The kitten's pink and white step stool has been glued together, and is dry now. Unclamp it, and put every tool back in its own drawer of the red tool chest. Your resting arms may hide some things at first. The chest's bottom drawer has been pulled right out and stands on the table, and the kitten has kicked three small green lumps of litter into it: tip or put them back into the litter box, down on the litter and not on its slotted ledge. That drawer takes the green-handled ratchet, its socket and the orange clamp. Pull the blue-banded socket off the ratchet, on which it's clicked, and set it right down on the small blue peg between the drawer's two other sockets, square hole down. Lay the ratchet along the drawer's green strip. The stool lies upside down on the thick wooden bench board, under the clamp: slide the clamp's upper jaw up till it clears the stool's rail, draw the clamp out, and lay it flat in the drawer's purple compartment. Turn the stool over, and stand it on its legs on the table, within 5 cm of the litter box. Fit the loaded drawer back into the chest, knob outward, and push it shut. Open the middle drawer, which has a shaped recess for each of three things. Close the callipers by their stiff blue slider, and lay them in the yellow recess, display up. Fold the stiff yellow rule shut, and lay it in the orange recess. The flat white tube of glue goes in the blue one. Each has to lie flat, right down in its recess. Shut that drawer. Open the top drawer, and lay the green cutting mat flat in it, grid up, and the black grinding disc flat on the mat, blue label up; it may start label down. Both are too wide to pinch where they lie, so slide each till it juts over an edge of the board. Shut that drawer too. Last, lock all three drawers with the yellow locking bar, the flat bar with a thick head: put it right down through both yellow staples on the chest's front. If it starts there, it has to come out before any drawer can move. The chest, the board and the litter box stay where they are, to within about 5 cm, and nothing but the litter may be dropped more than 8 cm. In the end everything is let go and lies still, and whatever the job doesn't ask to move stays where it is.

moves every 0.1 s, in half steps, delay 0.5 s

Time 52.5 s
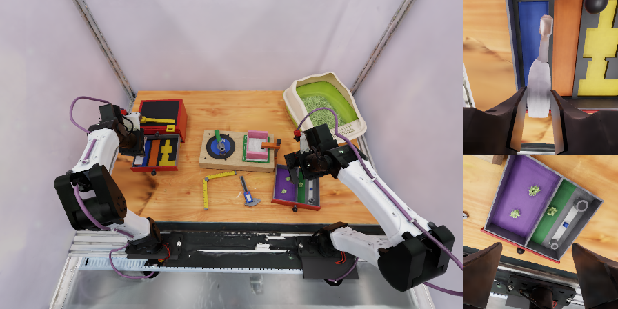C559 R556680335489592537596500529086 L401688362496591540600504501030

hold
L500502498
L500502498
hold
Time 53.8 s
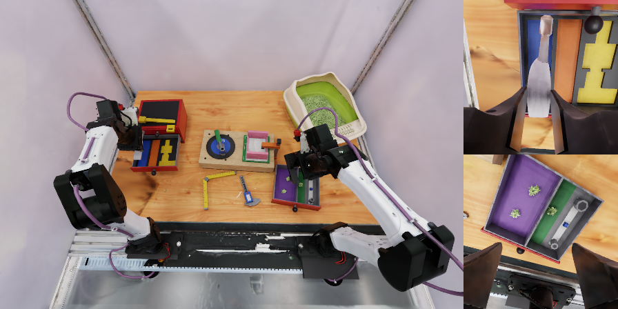C559 R556680335489592537596500529086 L400685367494589544600504504030

L503540483489500498490
L503538483489500498490
L505538481489500498490
L505538481489500498490
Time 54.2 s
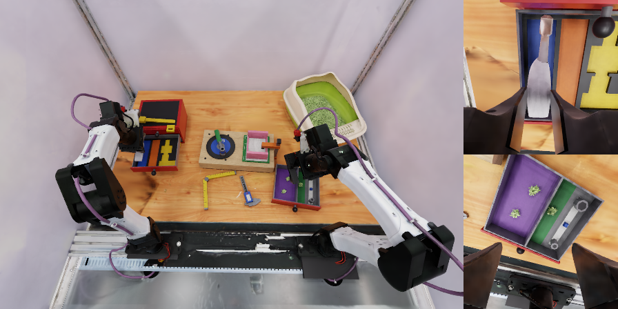C559 R556680335489592537596500529086 L399689367495591541600504505030

L505540481489500496490
L505536481489498496490
L505530481491500498490
L505522481491500498490
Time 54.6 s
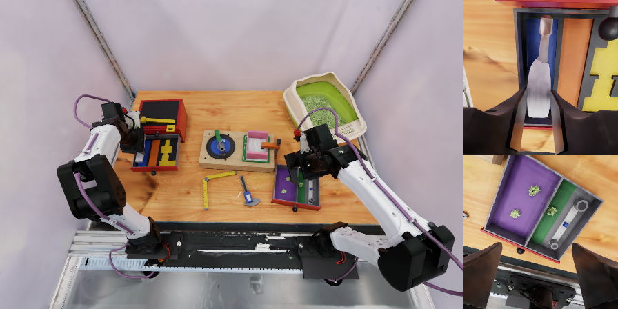C559 R556680335489592537596500529086 L399692367495592539600504505030

L505518481494500499490
L505518481494500499490
L505518481493500497490
L505516483493500497490
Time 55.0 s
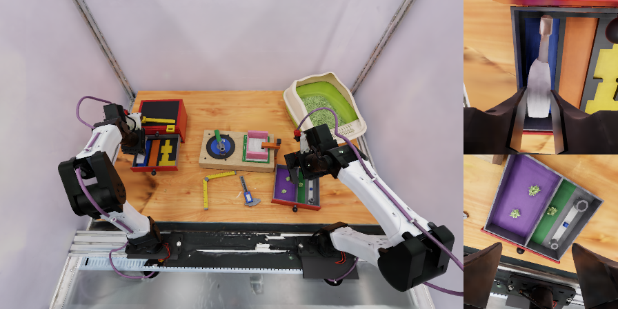C559 R556680335489592537596500529086 L399695367495593537600503505030

L504508489
L501504494
L501504494
L501502496
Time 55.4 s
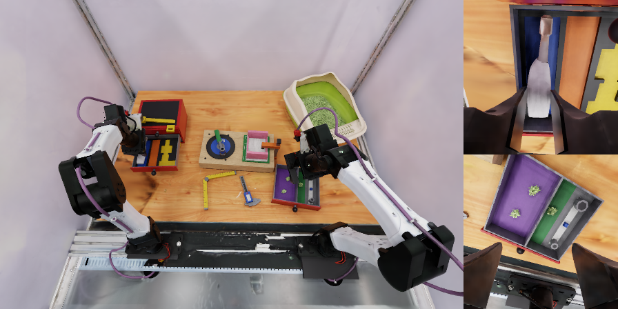C559 R556680335489592537596500529086 L399696366496593535600503505030

L501502496
L499502496
L499502496
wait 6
L500500500500500502514
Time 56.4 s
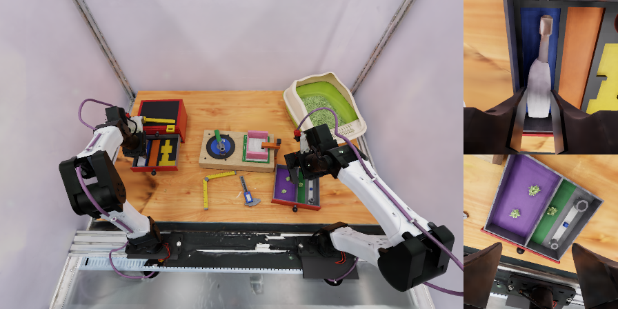C559 R556680335489592537596500529086 L400697365496594534600503505030

L500500500500500502507
L500500500500500500506
hold
hold
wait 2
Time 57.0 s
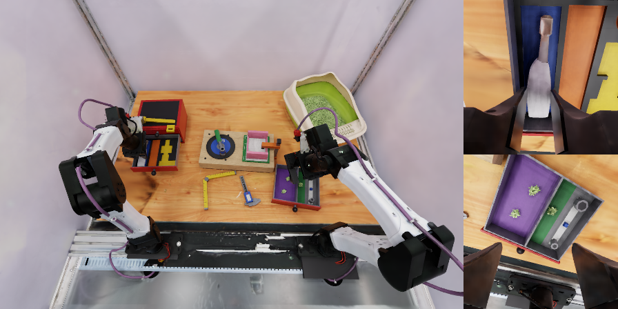C559 R556680335489592537596500529086 L400697365497594534600501505038

L500470502
L500440502
L531432490498498498500
L561426487500496498500
L587450474497496496500
L604466468497494494500
L598480468495490495500
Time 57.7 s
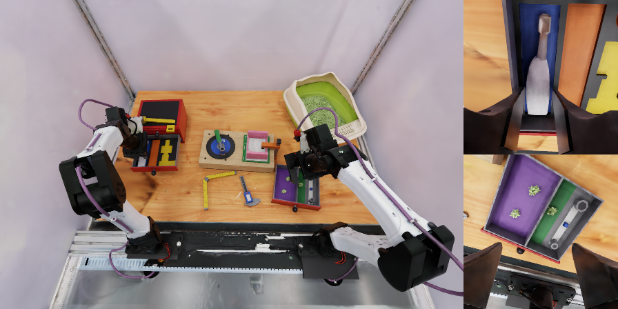C559 R556680335489592537596500529086 L400697363497595532600502505036

L586492461493488493500
L577492463493486495500
L571486466495486497500
L579478465495486497500
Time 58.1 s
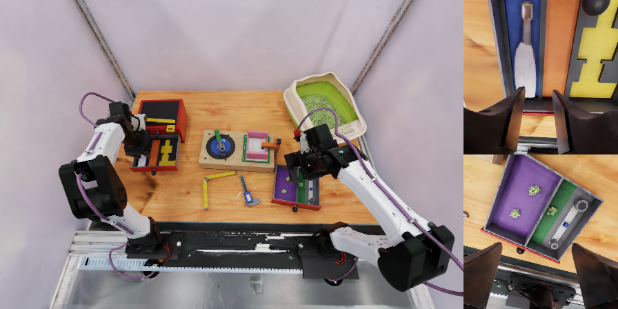C559 R556680335489592537596500529086 L409690362497595530600502504036

L585474464495486497500
L581474463496488499505
L571476466498488498505
L571482466498486500500
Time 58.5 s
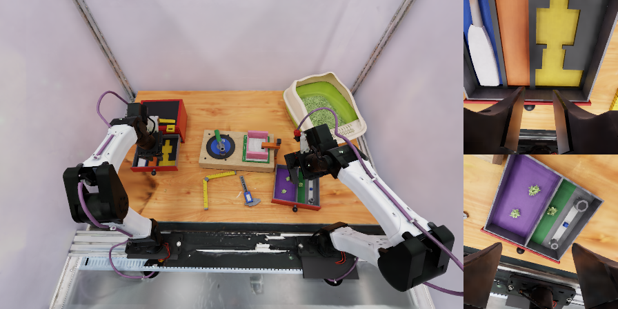C559 R556680335489592537596500529086 L421690357498597526600500507036

L579488465498484500500
L583500464500486500500
L581510465500486502500
L573518466500484502500
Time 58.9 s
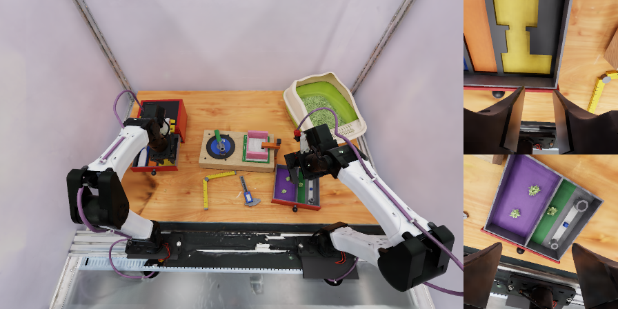C559 R556680335489592536596500529086 L433689353498597522600500509040

L572522470500484502500
L578522473502484502500
L585526474503484504500
L579522477505484503505
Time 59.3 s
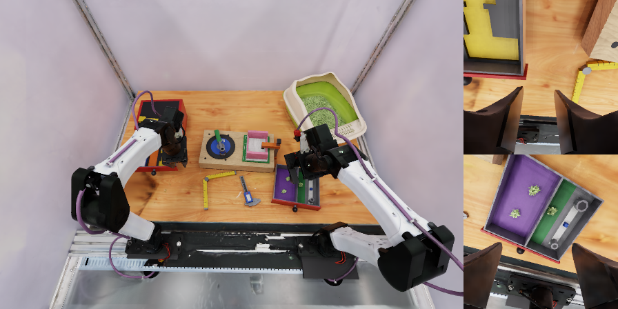C559 R556680335489592536596500529086 L447690347496598520599502511040

L570514481505484503505
L570508483507484503500
L578504481509484502500
L586498482511486502500
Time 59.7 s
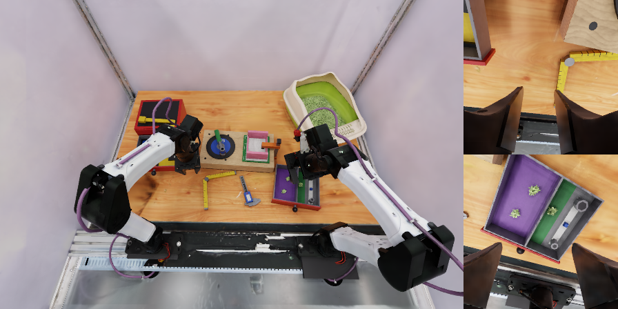C559 R556680335489592536596500529086 L457693342494598519599503513040

L589492485512486500500
L606492480514484499500
L625496471514484501500
L643500459516484501500
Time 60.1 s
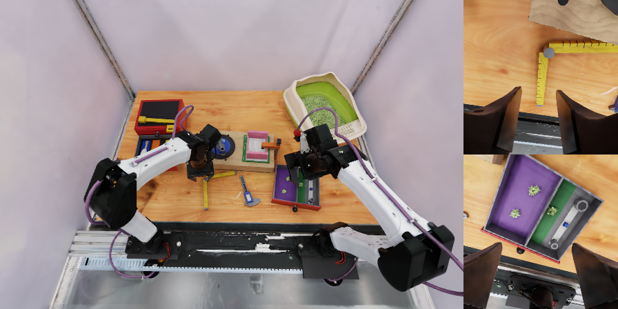C559 R556680335489592536596500529086 L467697337490598518598507516045

L648500454518484501500
L623498461518482501500
L600494471518482499500
L556490485514482499500
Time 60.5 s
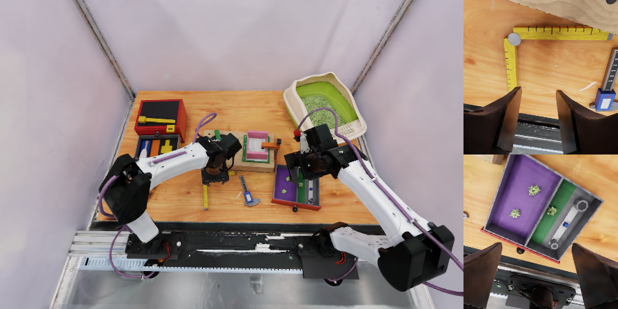C559 R556680335489592536596500529086 L482699333490597522598506519045

L524486498513486502500
L503484504509490502500
L499482504507494503500
L502484502506496501500
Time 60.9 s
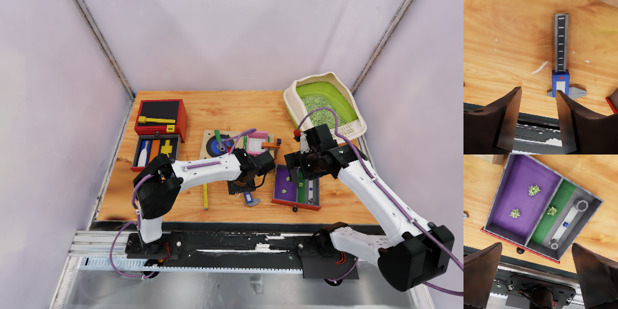C559 R556680335489592536596500529086 L505701326489596527598505521045

L505484503506496501500
L504486501506498501500
L504490499
L500496498
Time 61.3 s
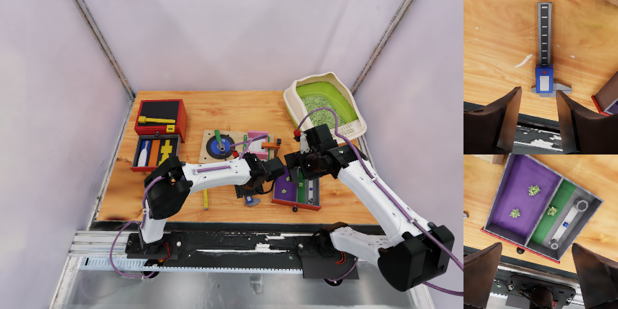C559 R556680335489592536596500529086 L507702325488595529597505525045

hold
hold
hold
hold
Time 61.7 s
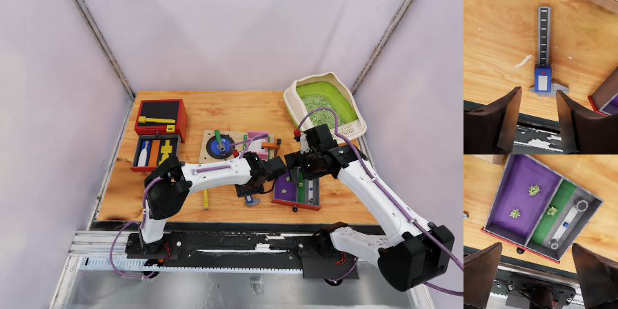C559 R556680335489592536596500529086 L508700326487594531596504527045

hold
L504518499
L506532499
L508544499
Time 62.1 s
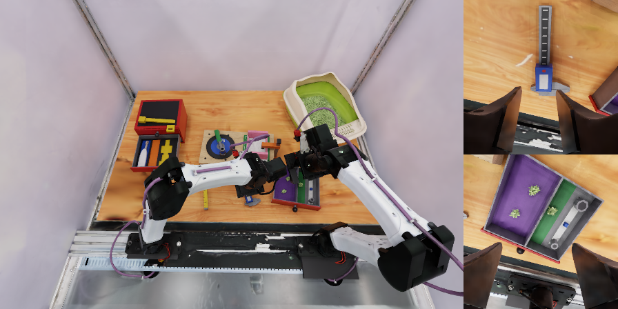C559 R556680335489592536596500529086 L507700326487594532596505527045

L506542497
L501544496
L499540494
L499538494
L499538492
L499538494
L497538493
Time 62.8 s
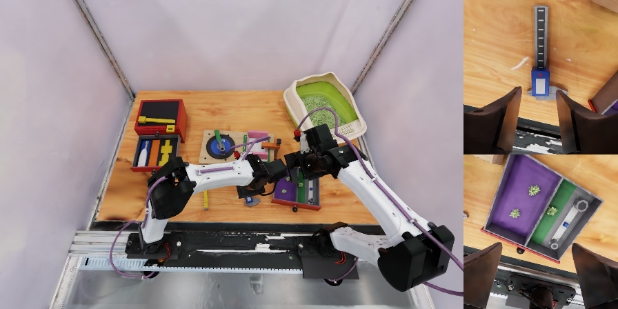C559 R556680335489592536596500529086 L509704326487594532596504527045

L495534493
L495528493
L495522493
L495520493
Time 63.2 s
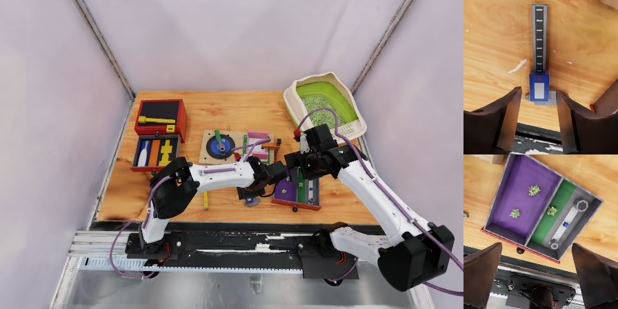C559 R556680335489592536596500529086 L509706326487594532596504527045

L493520493
L493516493
L497510496
hold
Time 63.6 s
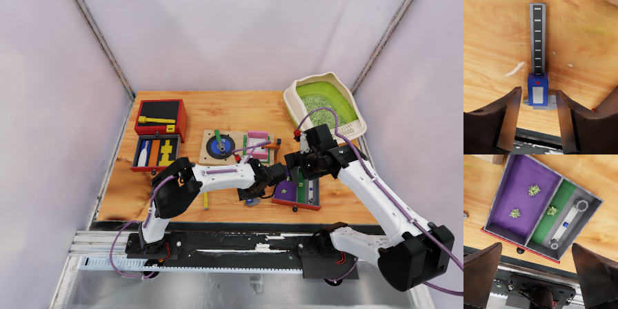C559 R556680335489592536596500529086 L509709326487594532596504527045

hold
hold
hold
hold
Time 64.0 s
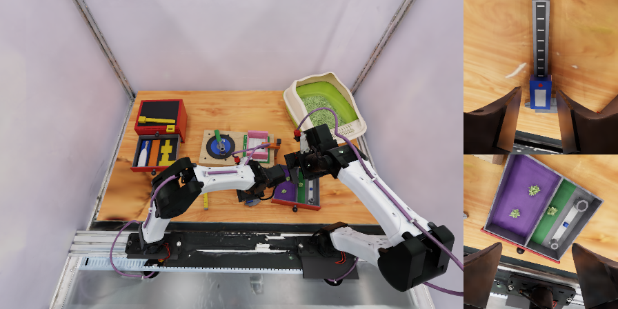C559 R556680335489592536596500529086 L508711325486594532596505527045

L498500498498500500460
L500500498498502500460
L500500498498500500467
L500500498498500500475
L500500500498500500475
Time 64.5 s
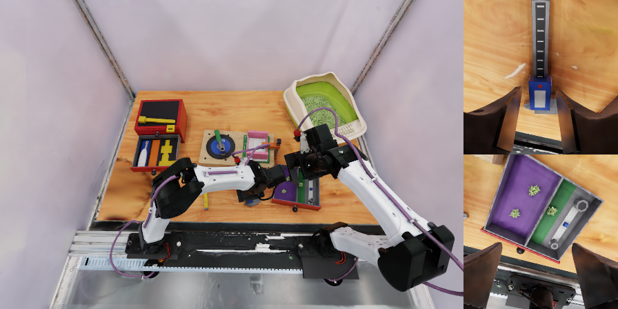C559 R556680335489592536596500529086 L509711325486594532596505527045

L500500500500500498474
L498472500
L494446501
L452434505496502499490
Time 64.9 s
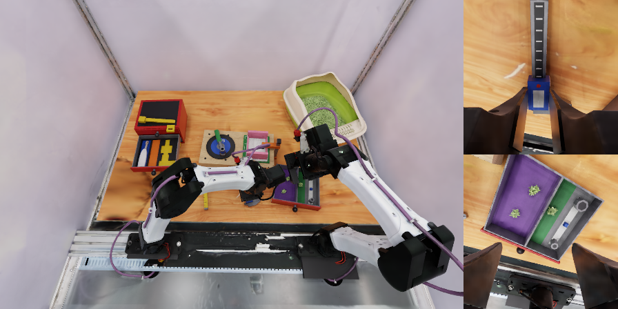C559 R556680335489592536596500529086 L508710325486594531596506527026

L410422511493504497490
L379410516492506491490
L361410520492508489490
L384422522494510489490
L408438517494514491490
L430452519493516493490
L437460522493514495490
L438464530495514495490
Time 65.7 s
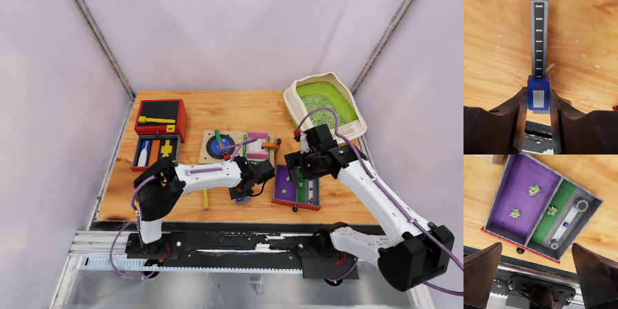C559 R556680335489592536596500529086 L493702327487595530596505527026

L439464534497514494490
L442466537499514492490
L445468541500514492490
L427468544502516491490
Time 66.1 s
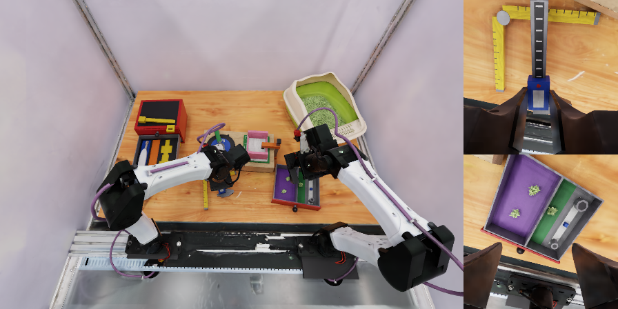C559 R556680335489592536596500529086 L480695331490595528597503525026

L412464551506518491490
L389458559510520490490
L378454566517524491490
L374456568521528492490
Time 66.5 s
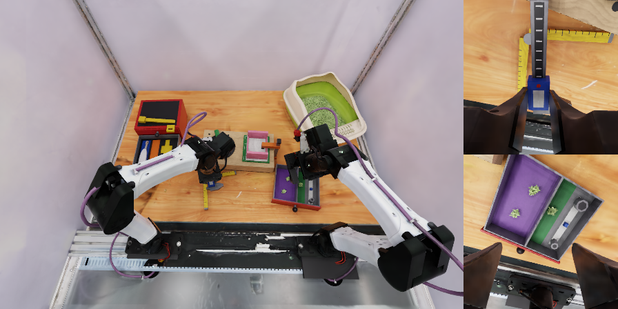C559 R556680335489592536596500529086 L470692336490596526597503523026

L372460569524530496490
L378472576526534499490
L380482586529534503490
L404488587529534505490
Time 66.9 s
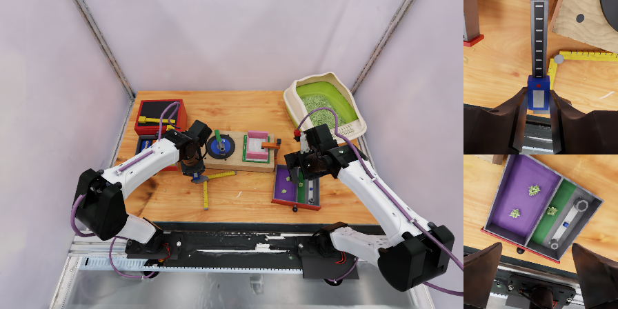C559 R556680335489592536596500529086 L453689344492596527598502522026

L425488587527530505490
L464488570523526502490
L488484553520522498490
L499472541520516496490
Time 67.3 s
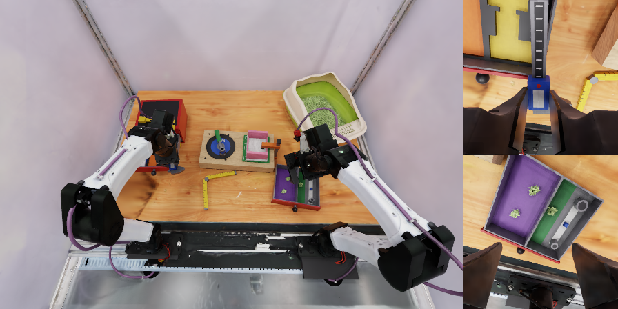C559 R556680335489592536596500529086 L431687352493594533599502517026

L503470536520512496490
L500472533517508495490
L500472531517506495490
L501472526515504495490
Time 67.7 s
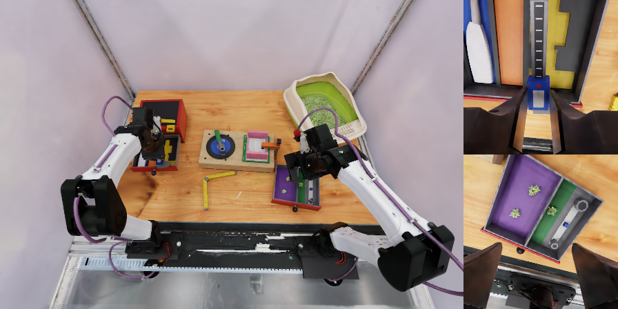C559 R556680335489592536596500529086 L421690359493593537600504508026

L502474522512502498490
L503478516510502498490
L500480512508500499490
L501486506
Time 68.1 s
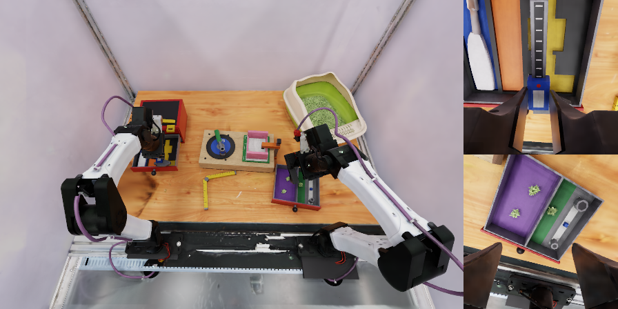C559 R556680335489592536596500529086 L421689361495591540600503505026

L498492502
hold
hold
hold
